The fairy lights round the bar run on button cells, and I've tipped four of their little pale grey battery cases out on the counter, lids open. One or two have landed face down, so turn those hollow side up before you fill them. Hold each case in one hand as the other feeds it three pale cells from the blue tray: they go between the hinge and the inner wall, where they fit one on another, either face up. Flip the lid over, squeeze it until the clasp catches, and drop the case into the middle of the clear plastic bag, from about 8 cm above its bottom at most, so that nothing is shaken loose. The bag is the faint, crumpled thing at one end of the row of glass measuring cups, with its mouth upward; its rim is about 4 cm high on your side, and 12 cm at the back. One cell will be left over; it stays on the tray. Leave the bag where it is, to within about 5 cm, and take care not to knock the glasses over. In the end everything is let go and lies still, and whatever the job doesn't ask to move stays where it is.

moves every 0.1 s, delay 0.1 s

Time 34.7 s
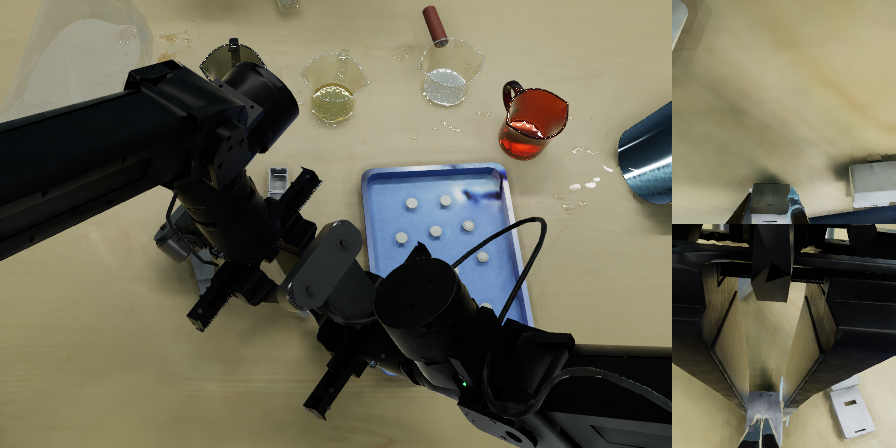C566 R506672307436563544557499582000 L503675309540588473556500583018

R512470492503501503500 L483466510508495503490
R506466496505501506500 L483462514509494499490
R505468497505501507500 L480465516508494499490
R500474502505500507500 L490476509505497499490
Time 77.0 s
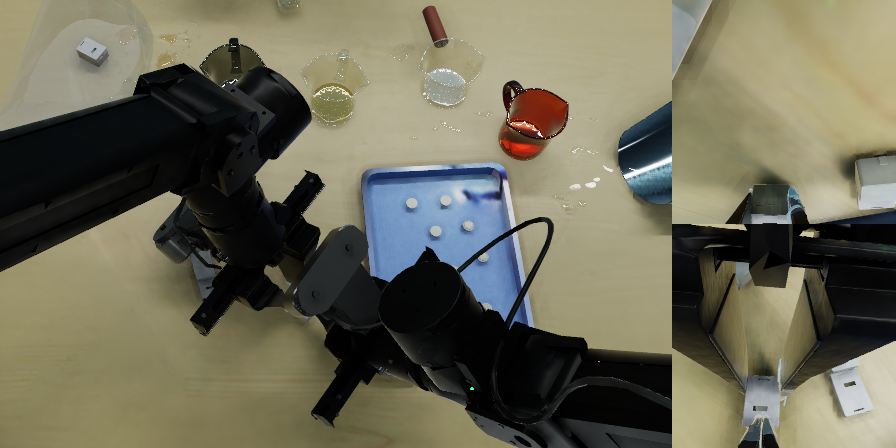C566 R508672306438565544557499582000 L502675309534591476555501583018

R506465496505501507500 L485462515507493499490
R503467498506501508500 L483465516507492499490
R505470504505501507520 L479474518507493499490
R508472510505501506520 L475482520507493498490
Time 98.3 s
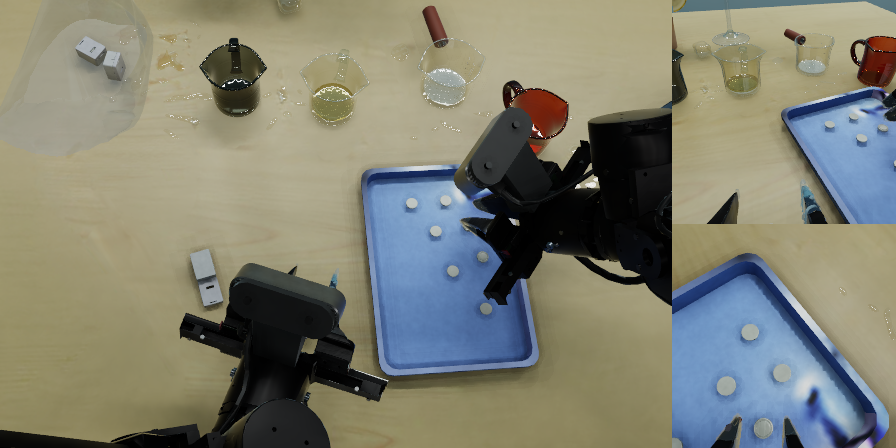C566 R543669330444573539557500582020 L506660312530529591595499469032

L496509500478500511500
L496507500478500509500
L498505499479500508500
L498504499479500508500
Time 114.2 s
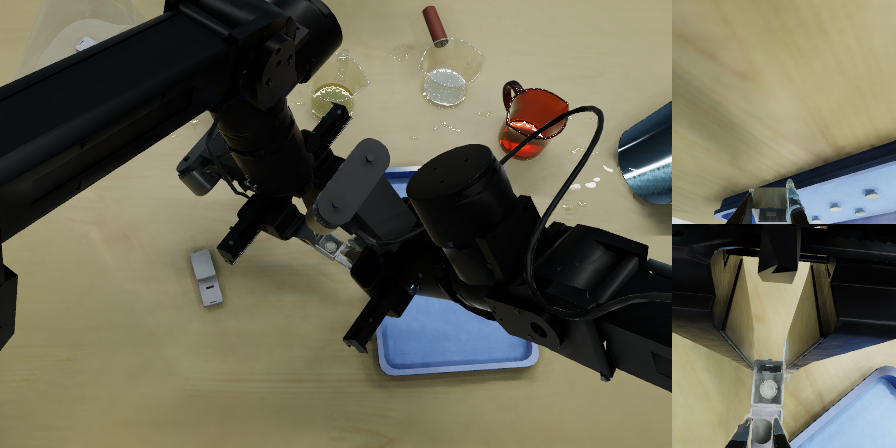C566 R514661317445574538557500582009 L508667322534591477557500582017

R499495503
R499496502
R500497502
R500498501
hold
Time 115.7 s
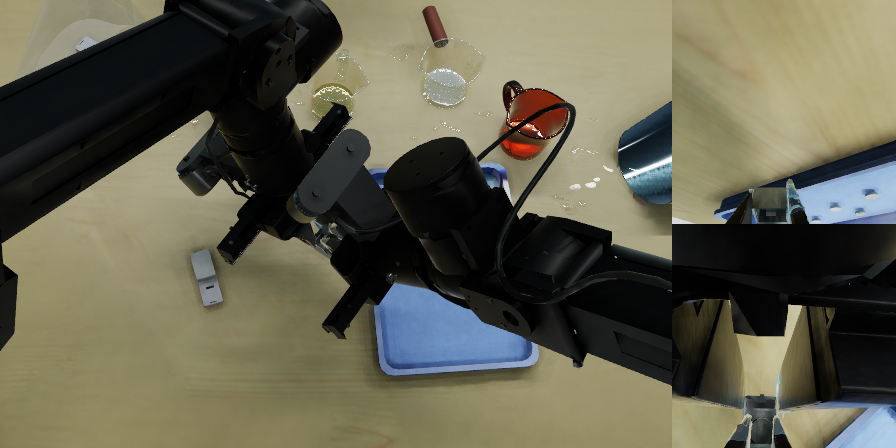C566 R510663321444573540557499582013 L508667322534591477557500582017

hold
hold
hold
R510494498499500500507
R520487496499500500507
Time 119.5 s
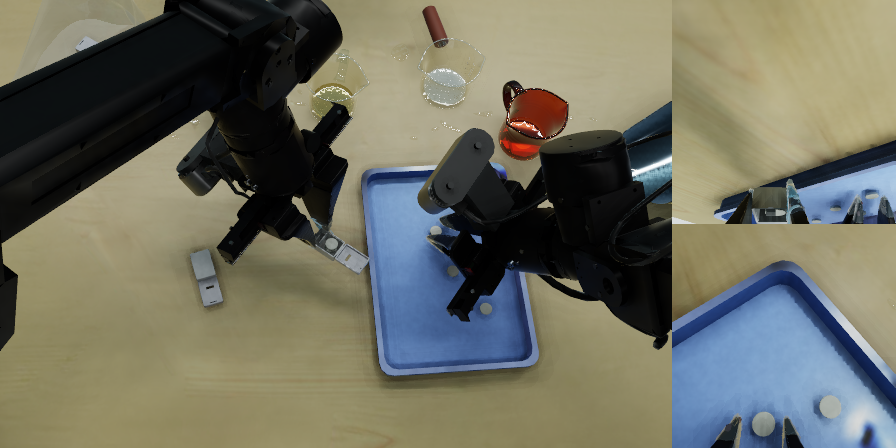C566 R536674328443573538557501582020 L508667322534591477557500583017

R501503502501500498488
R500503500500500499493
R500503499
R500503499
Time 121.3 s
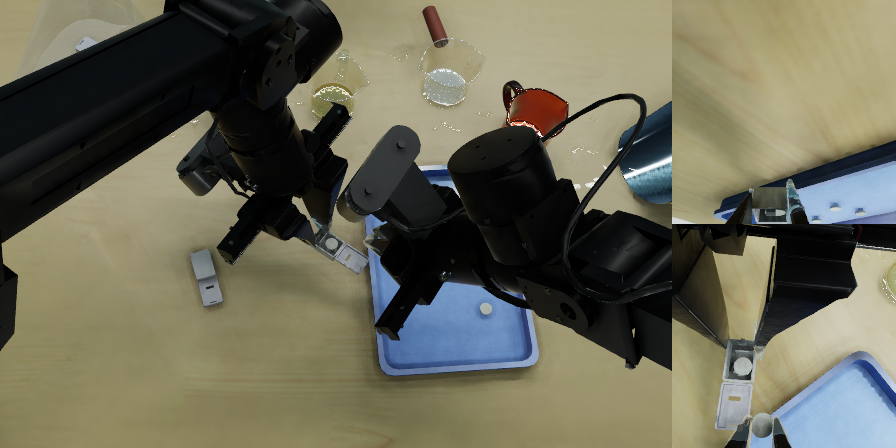C566 R518660319444574537555500583010 L508667322534591477557500583017

R493497502
R493495503502502501500
R493495503
R492495503502502501500
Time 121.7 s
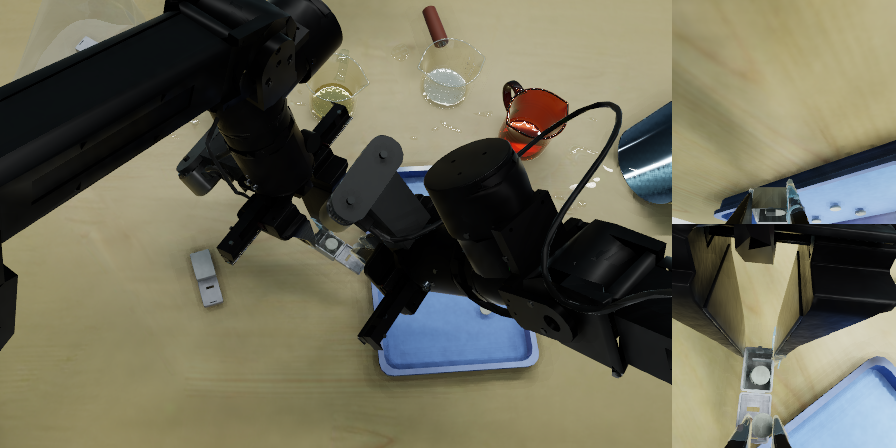C566 R516661317445575537555500583010 L508667322534591477557500583017

R492495503502502501500
R495495504502502501500
R498494505502502501500
R499494506503502501500
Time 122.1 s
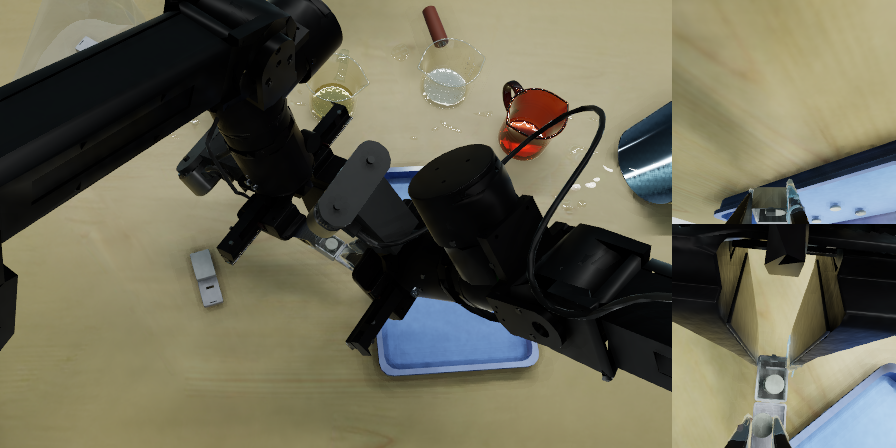C566 R514661317445575537556500583010 L508667322534591477557500583017

R499494506503502501500
R499494506502502501500
R499495505
R499496504
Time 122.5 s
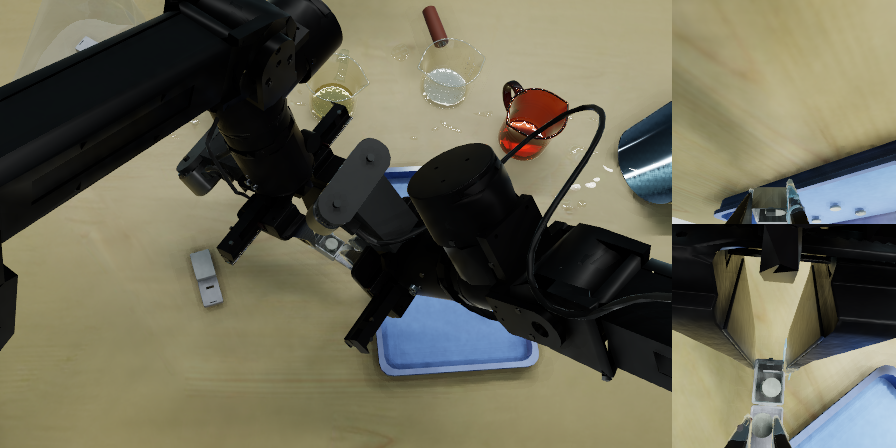C566 R514660317445574538556500583010 L508667322534591477557500583017

R500498502
R500498502
hold
hold
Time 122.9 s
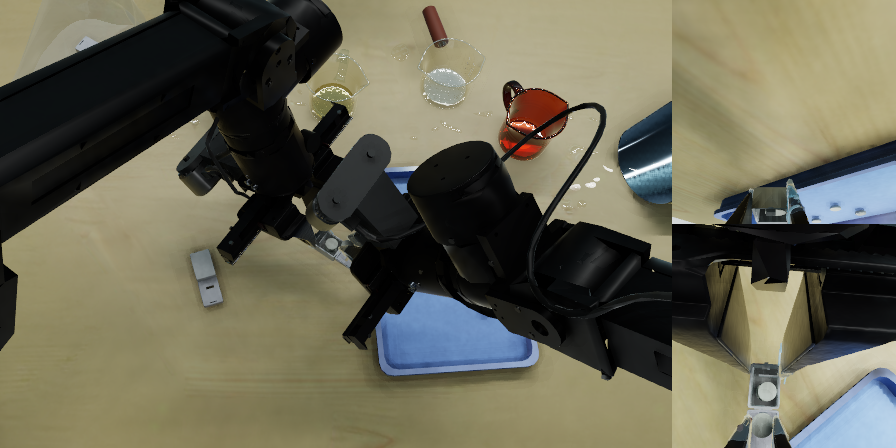C566 R514660318445574539557499582010 L508667322534591477557500583017

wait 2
R495503504
R490507508
R491510508
R494509505
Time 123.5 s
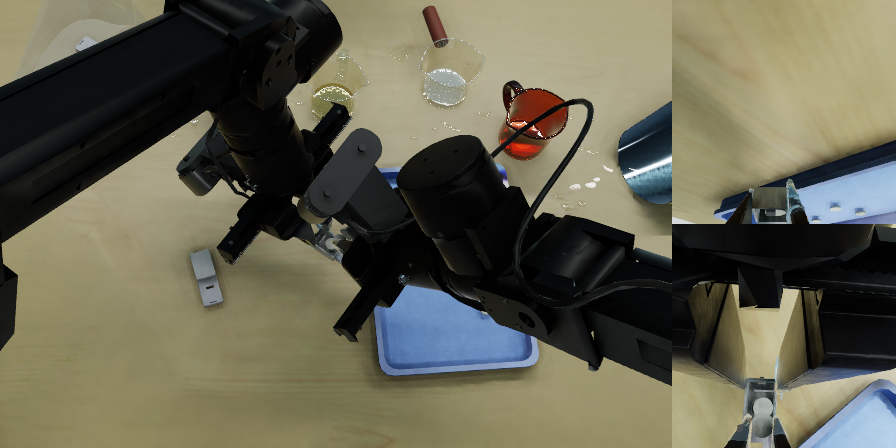C566 R511662320445574539557499582010 L508667322534591477557500583017

R497505502
R498502500
R499501499500500500505
R499502499500500500505
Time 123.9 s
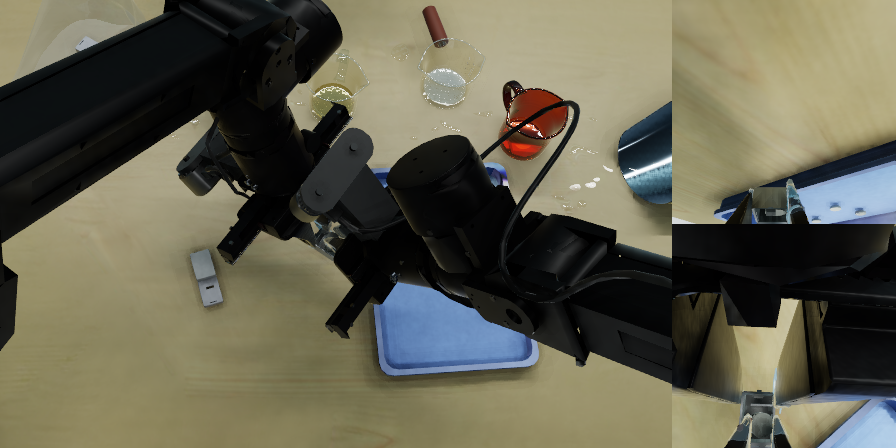C566 R510663321445573539557499582010 L508667322534591477557500583017

hold
R500502499
R501502499
R501502499
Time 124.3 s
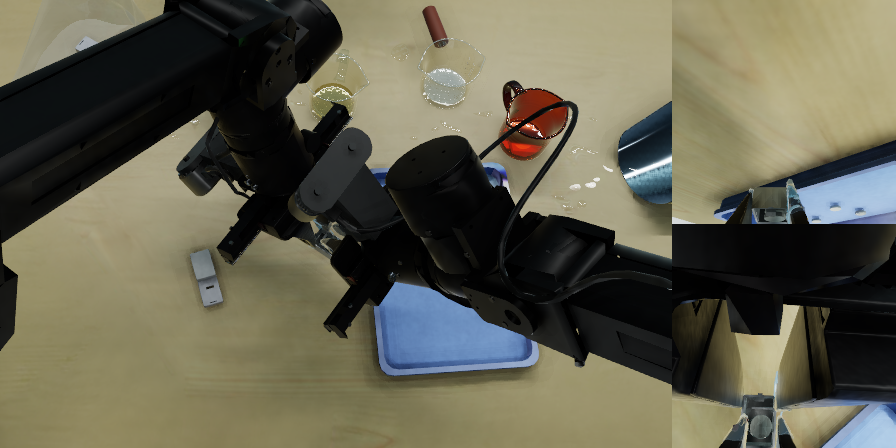C566 R510663321444573540557499582014 L508667322534591477557500583017

R508494494
R515486489
R512487491
R506496495
R502502497
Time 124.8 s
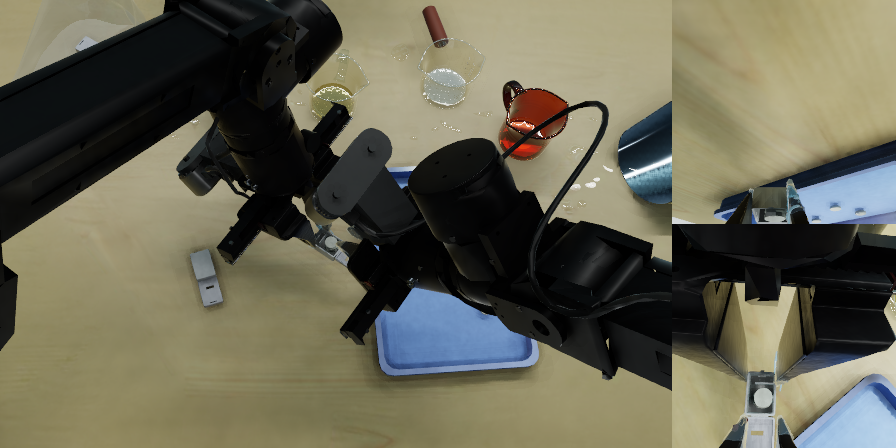C566 R513659319444573540558499582014 L508667322534591477557500583017

R501500498
hold
hold
hold
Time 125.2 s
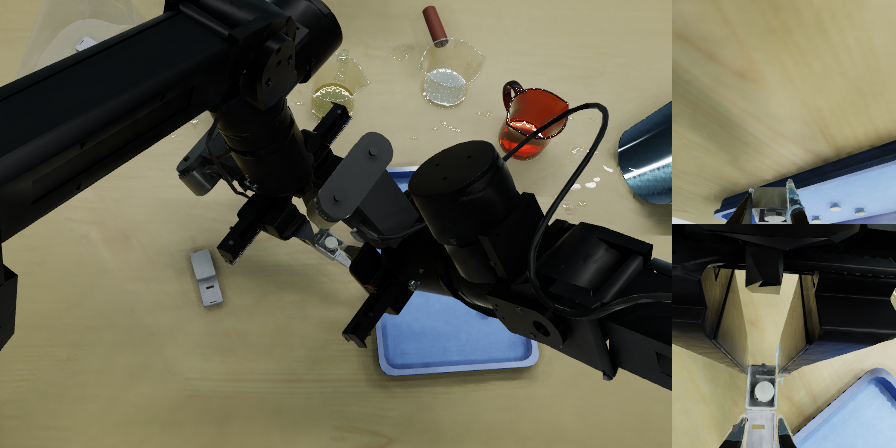C566 R514660318445574539558499582014 L508667322534591477557500583017

hold
hold
hold
R508503494503499504487
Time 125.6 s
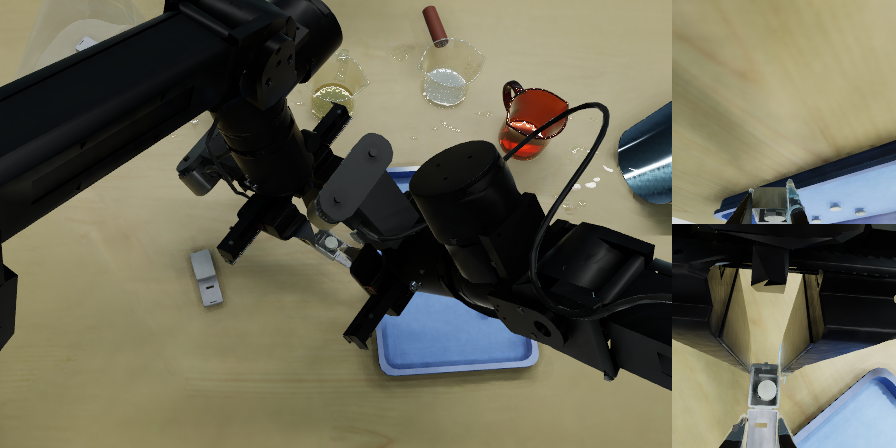C566 R514660318445574539557499582014 L508667322534591477557500583017

R517507487505500507487
R517518487507500510495
R511525491509500512500
R499519501507499509500
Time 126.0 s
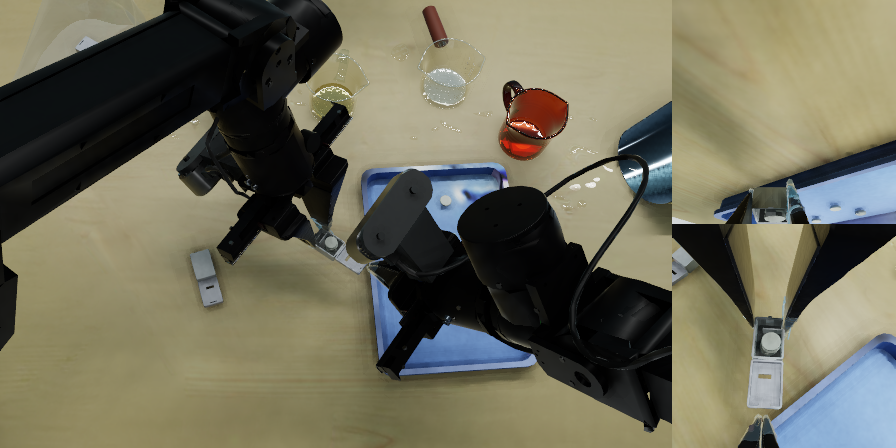C566 R521667312438566543557500582000 L508667322534591477557500583017

R488507510506499506500
R487500511504500504500 L500506500
R493501506502501502500 L500511500
R496501504 L499516500
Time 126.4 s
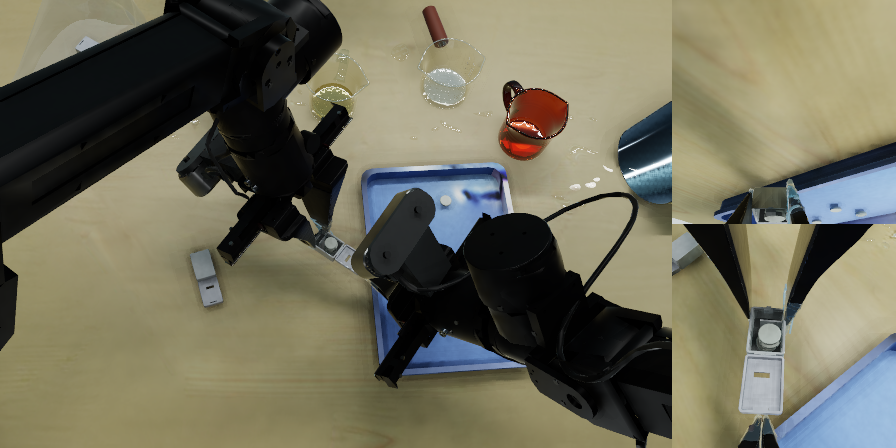C566 R518670315435561545556500583000 L508668322534591477557500583017

R496501505 L500519500
R494499506 L500519500
R492498507 L500517500
R489498510 L500512500
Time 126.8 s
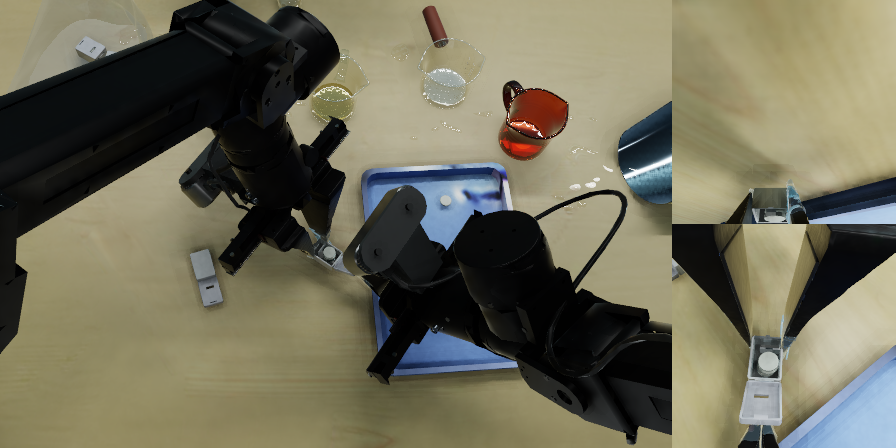C566 R516670316434561545556500583000 L508674321534591477557500583017

R488499511 L500509500
R487499512 L500506500
R487499511 L499505500
R491499508 L499504499
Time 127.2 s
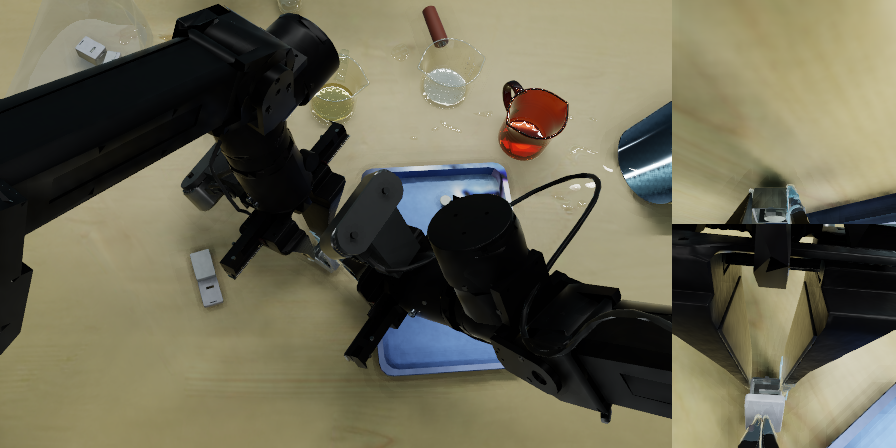C566 R512670319435561545556500583000 L508675322534591477557500583017

R494500506 L499504499
R494500506 L499504499
R495501505 L500503499
R498502503 L500502499
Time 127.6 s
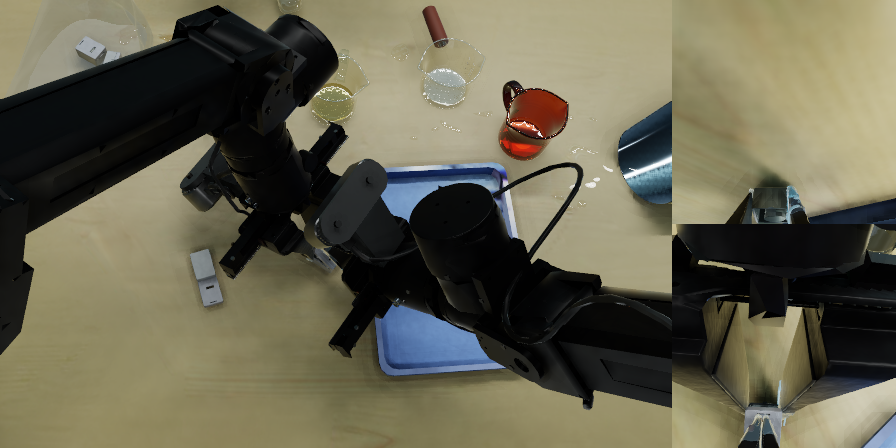C566 R509669321434561545556500583000 L507675322534591477556500583017

R500504502 L500502499499500501514
R500506501 L500502499500501501507
R500507501
R500507501
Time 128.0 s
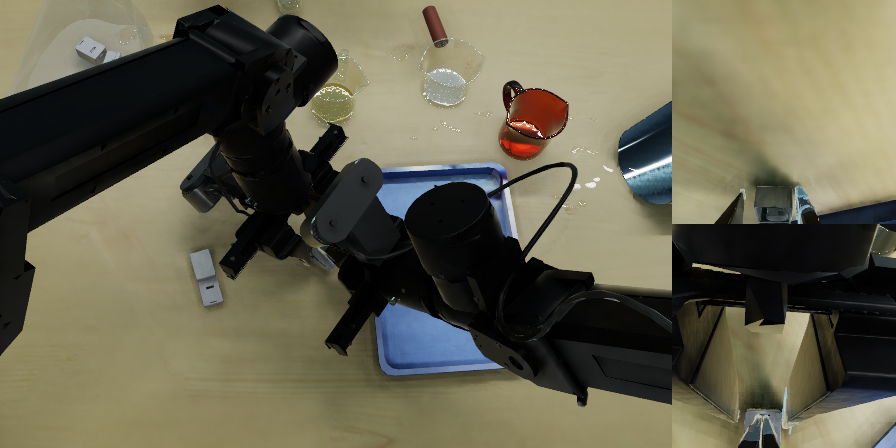C566 R508671321434561545556500583000 L508676322534591477556500583024

R501507501
R502508500
R502507500
R503506499
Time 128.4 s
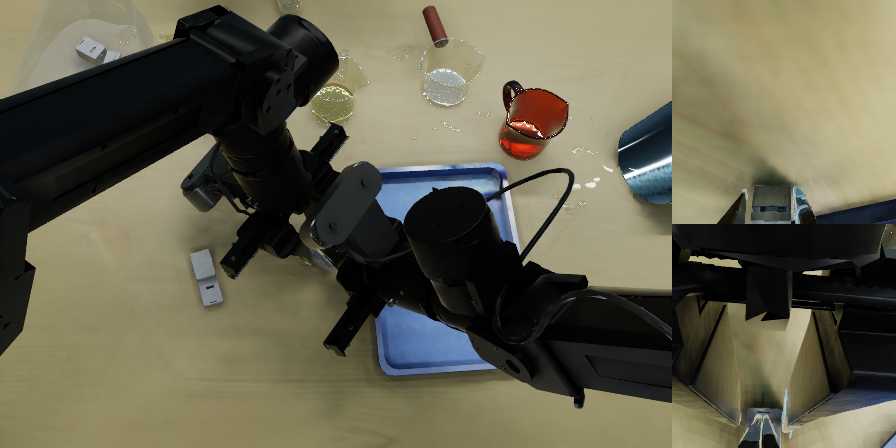C566 R508672322434559546556499583000 L508676322534591477557500582024

R503506499
R503506499
R503506499
R503506499
R503505499
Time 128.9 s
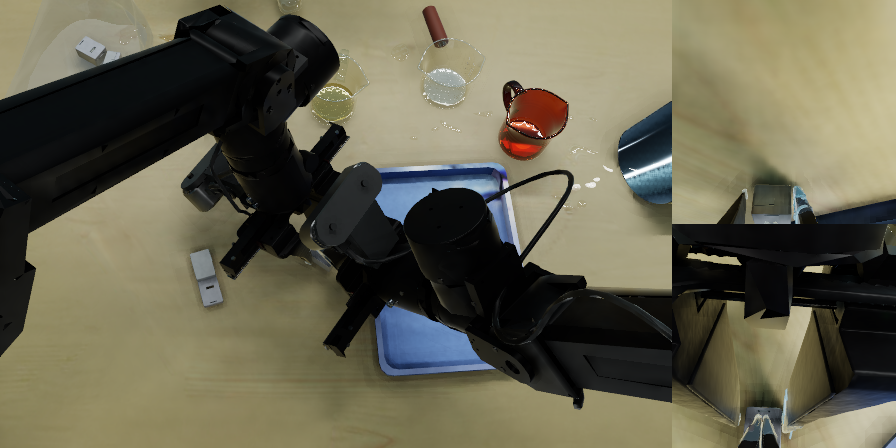C566 R508672322434559546557499582000 L508676322533591477557500582024

R503504499
R502504499
R502504499
R502503498
R501503498
R501503498
R501503498
R501503498
R501503498
R501503499
R501503499
R501502499
R501503499
R501502499
R501502499
R501502499
R501502499
R501502499
R501502499
R501502499
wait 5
L500500500500500500485
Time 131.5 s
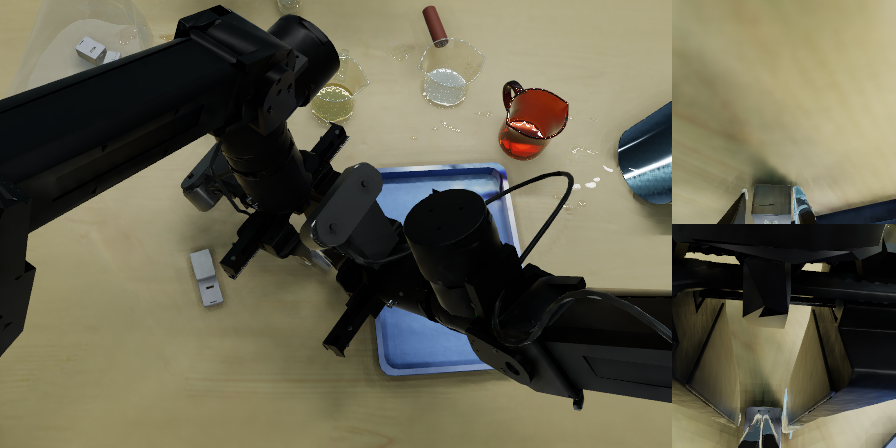C566 R508672322434559546557500582000 L508676322533591477557500582024

L500500500500500500485
R501502499 L499500499499499500492
R501502499 L499500499499499500492
R501502499 L499500499499500500492
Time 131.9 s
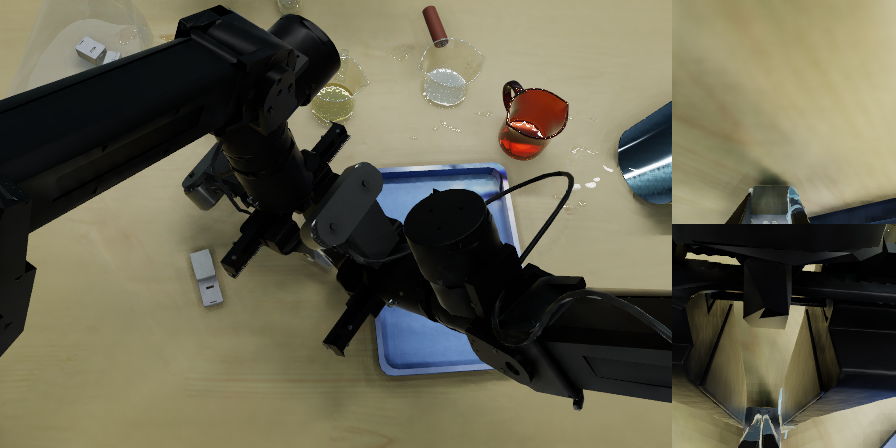C566 R508672322434559547557499582000 L508676322533591477557500582018

R501496499
R501490499
R509482494 L496488501502498501490
R514474491 L492476502504496501490
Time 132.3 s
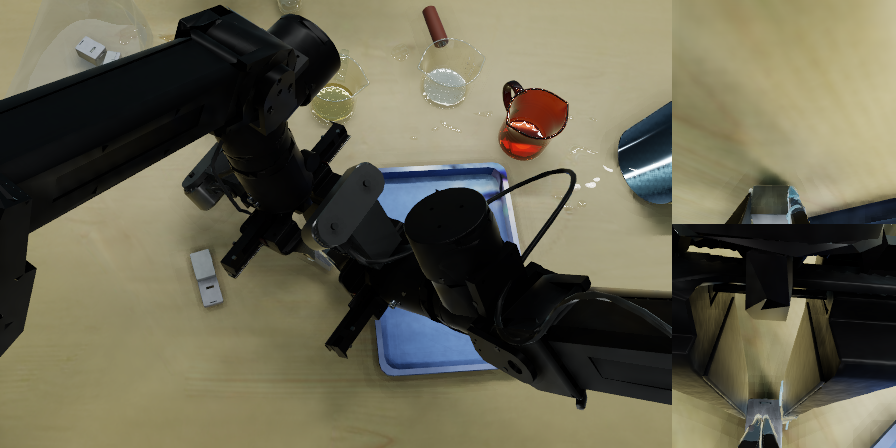C566 R511672319437563544557500582000 L508676322533592477557500582018

R513470492503499503500 L482467506507495502490
R508465497506499506500 L479460510509494500490
R504466499507498507500 L478463511509494500490
R507473503506498505520 L474473511509495500490
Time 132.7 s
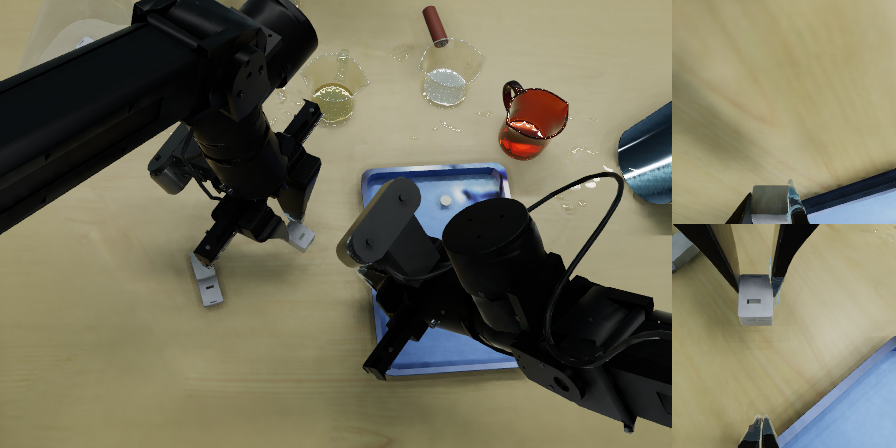C566 R518669314439567543558501581000 L500667324529595487552496585018

R510480509505498504520 L470481512509495499490
R512483511505498503515 L468484515509495499490
R517486512504497502500 L469484517510496499490
R522488513504497501500 L469485517510497499490
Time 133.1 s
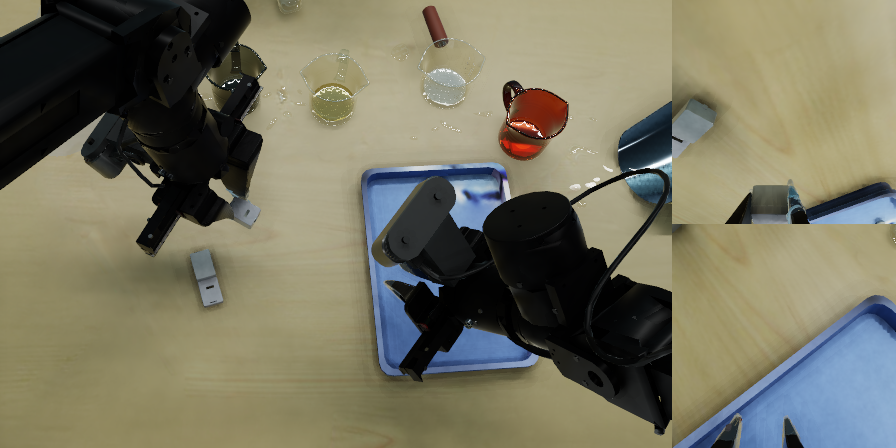C566 R528669314442571540559502581020 L486662328525597498545489588018

R526490513503497500500 L468486516510498499490
R518489512504497500500 L468486517510498499490
R511489513506496501500 L468486517511498499490
R507487515507496502500 L468486517511498500490
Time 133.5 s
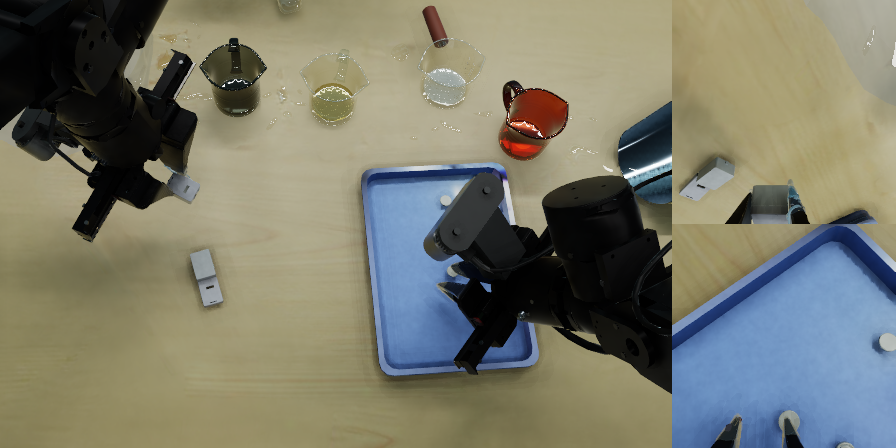C566 R538672315447577535559504580020 L473661332523597507542484589018

R501485516508497504500 L468486517511498500490
R494482515509497505500 L468486518511498500490
R490480515510498505500 L468486518511498500490
R490481515510498505500 L471486524512498501490
